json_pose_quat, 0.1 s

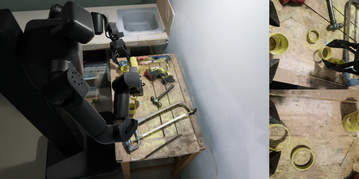R 308 5 47, 0 34 -94, 100 -5 -2, 52. L 279 212 141, 19 -61 -77, -95 -30 0, 63. Camera 185 -662 1086, 11 57 -82, 98 -19 0
{"right": {"position": [0.308, 0.005, 0.047], "rotation": [0.124, -0.716, -0.677, -0.116], "gripper": 0.052}, "left": {"position": [0.279, 0.212, 0.141], "rotation": [0.202, 0.758, -0.556, 0.276], "gripper": 0.063}}

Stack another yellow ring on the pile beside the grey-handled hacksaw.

{"right": {"position": [0.305, -0.012, 0.094], "rotation": [0.121, -0.713, -0.679, -0.125], "gripper": 0.041}, "left": {"rotation": [0.203, 0.757, -0.556, 0.275], "gripper": 0.064}}
